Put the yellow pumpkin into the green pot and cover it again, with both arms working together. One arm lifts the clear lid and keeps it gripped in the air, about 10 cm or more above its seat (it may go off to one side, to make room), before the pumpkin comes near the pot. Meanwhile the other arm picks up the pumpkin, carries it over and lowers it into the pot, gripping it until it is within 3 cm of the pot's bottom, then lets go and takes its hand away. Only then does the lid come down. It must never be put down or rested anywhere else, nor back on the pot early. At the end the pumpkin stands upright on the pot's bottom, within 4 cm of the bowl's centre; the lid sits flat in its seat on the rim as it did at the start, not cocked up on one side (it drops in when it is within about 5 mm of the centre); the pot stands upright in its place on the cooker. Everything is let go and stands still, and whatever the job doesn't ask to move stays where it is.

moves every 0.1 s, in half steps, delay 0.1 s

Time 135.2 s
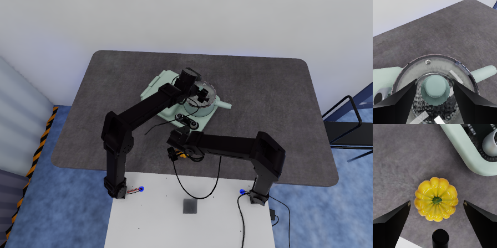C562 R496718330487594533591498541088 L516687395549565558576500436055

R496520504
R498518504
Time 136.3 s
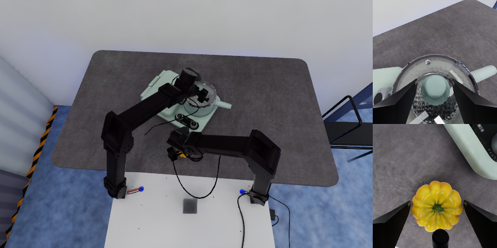C562 R495723332487594533591498541088 L516687395549565558576500436055

hold
hold
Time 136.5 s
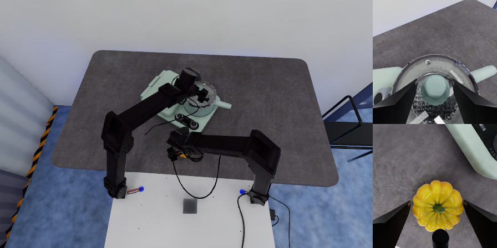C562 R495723332487594532591498542088 L516687395549565558576500436055

hold
R500500500500500500460 L500500500500500500460
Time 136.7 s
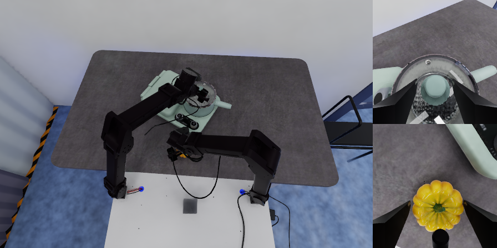C562 R495723332487594532591499542088 L516687395549565558576500436055

R500500500500500500460 L500500500500500500460
R500500500500500500460 L500500500500500500460
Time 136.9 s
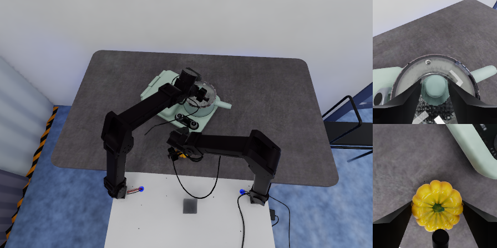C562 R495723332487594532591499542079 L516687395549565558576500435030

R500500502500502500460 L500500500500500500470
R500500500500500500460 L500500500500500500470
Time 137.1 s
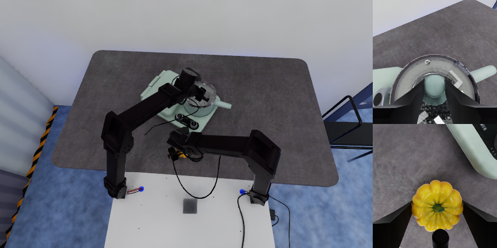C562 R495723332487594532591499542078 L516687395549565558576500435030

L500500500500500500470
L500470500
L500440500
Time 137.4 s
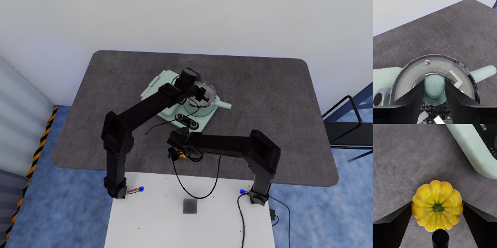C562 R495723332487594532591499542078 L516687395549565558576500435030

L500434500
L502424502
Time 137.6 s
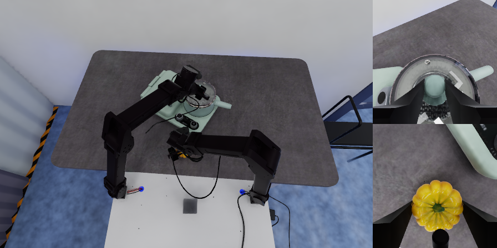C562 R495723332487594532591499542078 L516681395548566557576500435030

L500420500
L500408502
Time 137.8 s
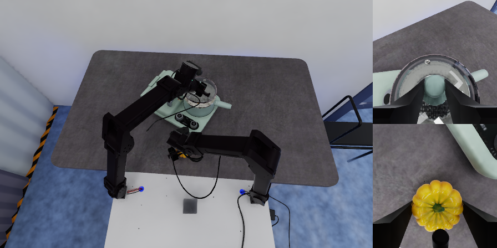C562 R495723332487594532591499542078 L516674395548566557576500435030

L500436502
R502466504 L474434497
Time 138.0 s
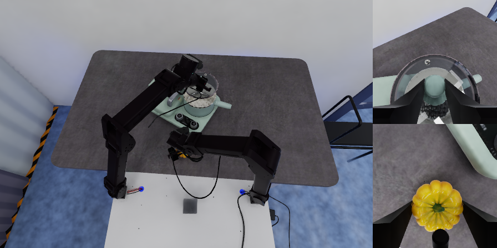C562 R495723332487594532591499542078 L516667395549565558576500436030

R501432508 L450418495
R506416521 L430424495
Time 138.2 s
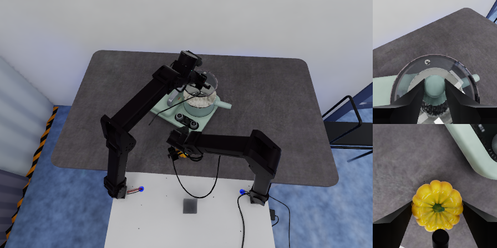C562 R495718332487594532591499542078 L512662394548567557576499436030

R513424531502500502490 L424450493
R519434534 L427476487
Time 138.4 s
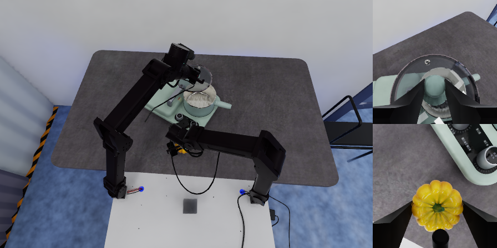C562 R496710336486593533591499541078 L504657394548566558577500437030

R512454521 L455484492
R510454523502496500490 L454480494506504497490
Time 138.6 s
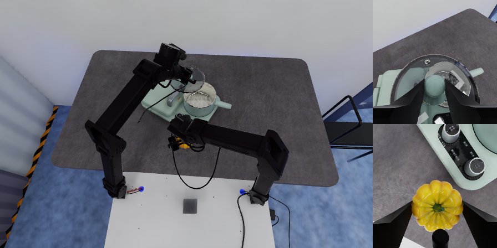C562 R497705339485593534591500541078 L497657394547567557578500437030

R513448531 L445480491506504497490
R514434544502496500490 L426480493506502497490
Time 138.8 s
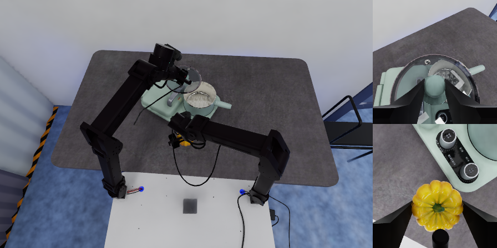C562 R497703340485593533591499542078 L494658393547567557577499436030

R511452529 L450476497508502497490
R513462529500496500490 L454480494506504497490
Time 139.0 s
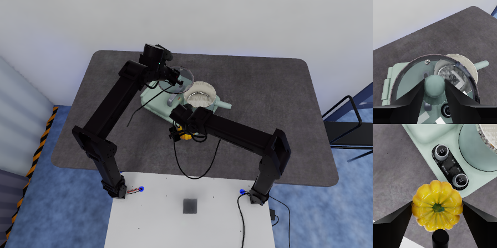C562 R499695346484592535591499542078 L485657392546567558578500438030

R516460540 L447482489507506495490
R517450554502496500490 L429482491506504497490
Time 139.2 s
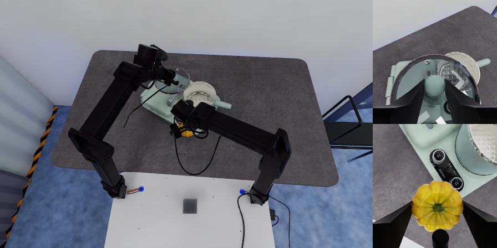C562 R499693348484593534590500543078 L482657391547567557577499437030

R513468535 L450478495508502497490
R512478537 L463482492506504497490
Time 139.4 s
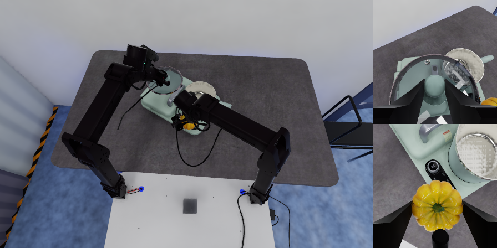C562 R501688354483592536590500543078 L475657391547567558578499437030

R515478552500496500490 L463486488504506496490
R519472568 L449484491506504499490
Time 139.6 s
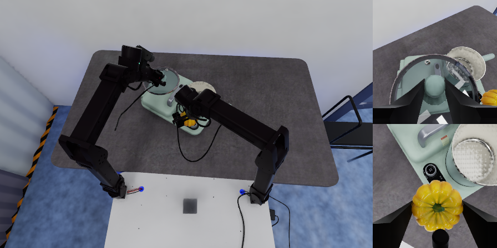C562 R502686359483592535590499544078 L470657391548567557578499437030

R514482544 L465484493506504499490
R512492543500496500490 L491486493504506496490
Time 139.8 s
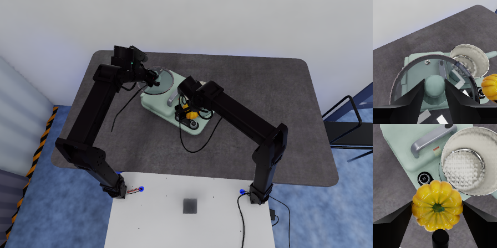C562 R504684364483592537590499544078 L466656390547567558578499438030

R515496554500494500490 L507486495504506496490
R519496572 L509486495504504496490
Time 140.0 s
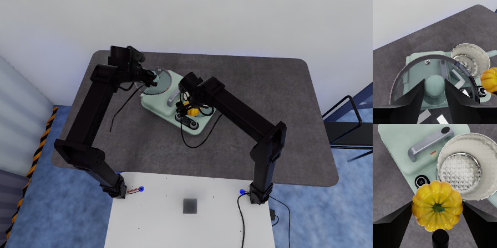C562 R505683370482591536589499545078 L465656390548566557577499437030

R515498550 L506486497504504498490
R510500545502496502490 L506486497504504498490
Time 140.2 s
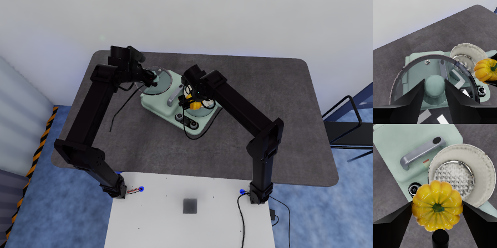C562 R508683377483591537590498544078 L465656390548567557577499437030

R511500551502494502490 L506486497506504499490
R514500562 L506486499506502497490
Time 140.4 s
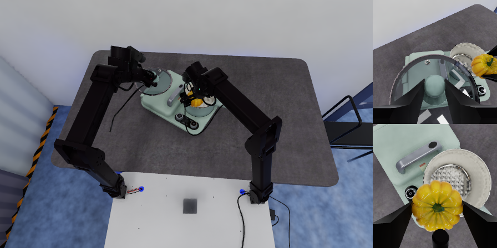C562 R508683381481591537588499547078 L465656390548566557577499436030

R515500552 L504488500
R509508535 L502496500
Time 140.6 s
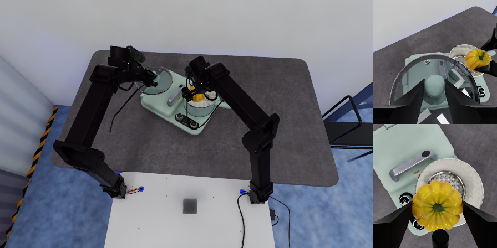C562 R511683387482591539589498545078 L465654390549564559576500436030

R504514524
R500516520500496502490
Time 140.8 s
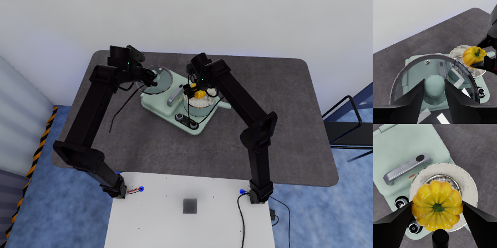C562 R512684389482591538589498546078 L465655390549565558576500436030

R500514518
R500508520
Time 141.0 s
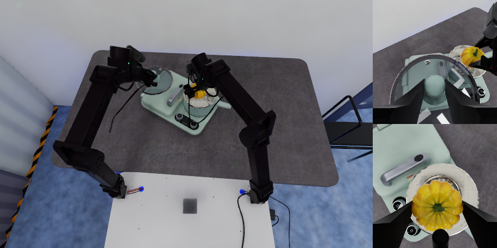C562 R512685391482591538588498547078 L465655390549564558576500436030

R498510516
R498510516
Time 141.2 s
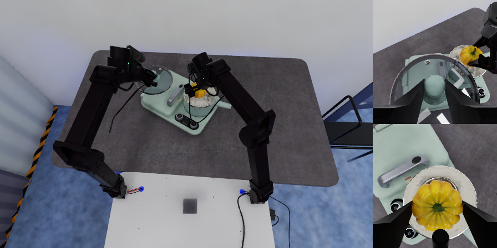C562 R513686392482591538588498547078 L465655390549564559576500436030

R498506516
R498506516
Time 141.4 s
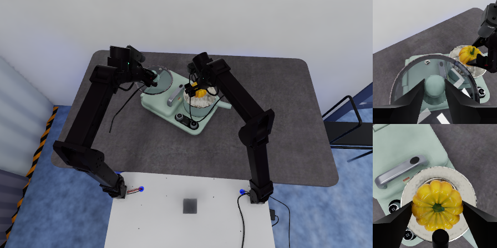C562 R513687393482591538588498547078 L465655390549564559576500436030

R497504510
R496502504
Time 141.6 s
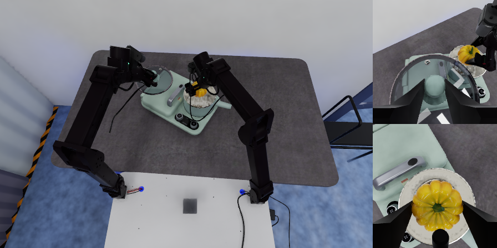C562 R513688395482591538588498547078 L466655390549564559576500436030

R494500501
R494500501
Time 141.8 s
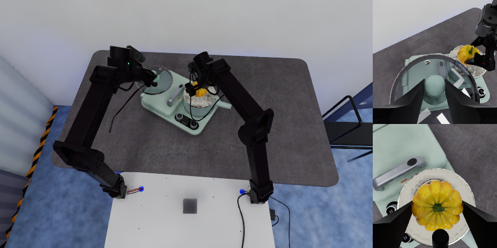C562 R513688395482591538588498547078 L466655390549564559576500436030

R494500501
R494500501
R496500502
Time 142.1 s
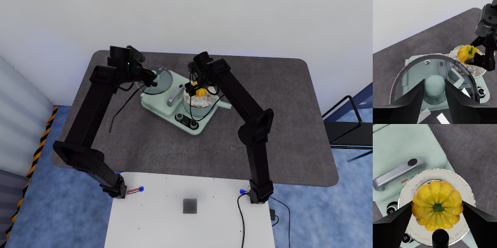C562 R513688395481591538588499547078 L466655390549564559576500436030

hold
hold
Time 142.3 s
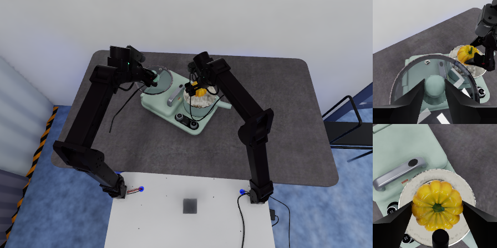C562 R513688395481590538588499547078 L466655390549564559576500436030

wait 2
R500522500498500500490
R502546500494500497490
R504558498492500497490
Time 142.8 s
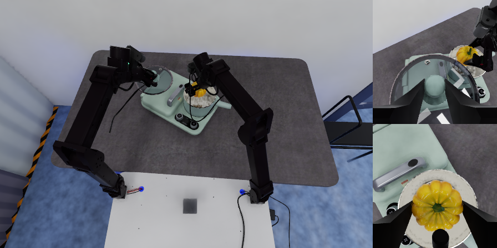C562 R512692395481591536588499548078 L466655390549564559576500436030

R504554500494500497490
R504542502
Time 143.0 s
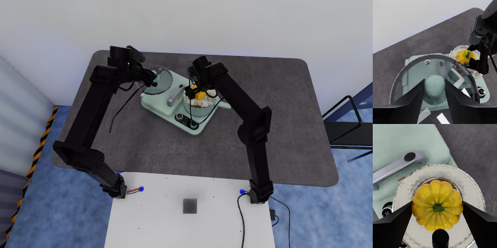C562 R513695394482592535588500548078 L466655390549564559576500436030

R502534502496500498490
R500528502
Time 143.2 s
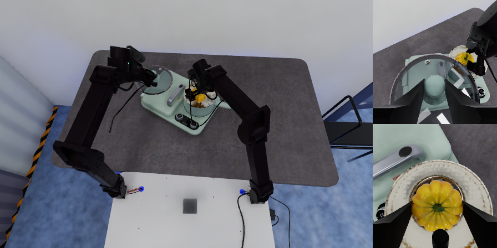C562 R513699395482592534588500548078 L466655390549564559576500436030

R502526500
R502518500
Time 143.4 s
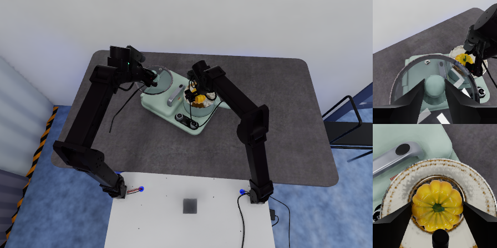C562 R513702395483593533588500548078 L466655390549564559576500436030

R502514502498500498490
R502514502
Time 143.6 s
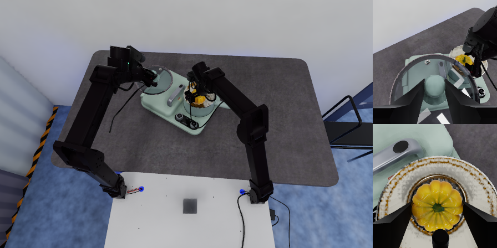C562 R513703395483593533588500548078 L466655390549564559576500436030

R504518500
R504518498496500498490
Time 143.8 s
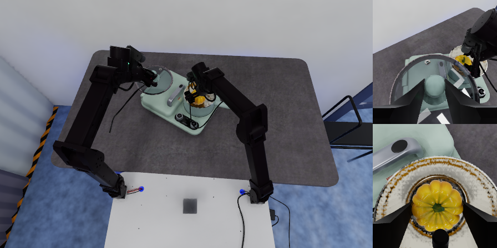C562 R512705395483593532588499548078 L466655390549564559576500436030

R504518500
R504512498496502498514
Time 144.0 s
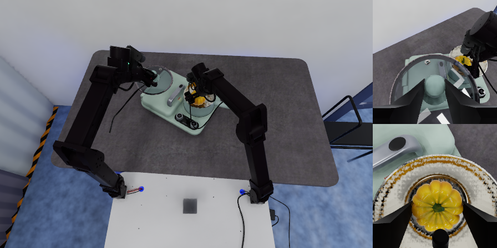C562 R513706395483593532588499548078 L466655390549564559576500436030

R502504498498502500511
R502502498500500500509
